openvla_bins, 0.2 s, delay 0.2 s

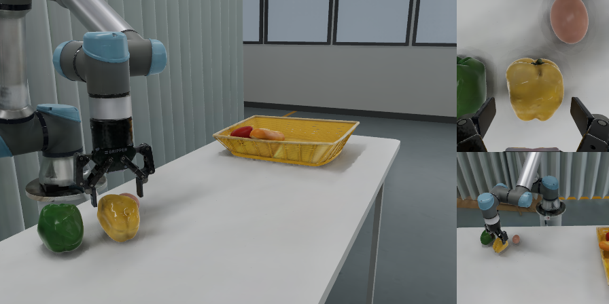R -215 94 857, 0 96 28, 86 -15 49, 87. Camera 393, 0 -96 -27

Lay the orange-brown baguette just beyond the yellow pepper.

129 128 128 128 128 128 248
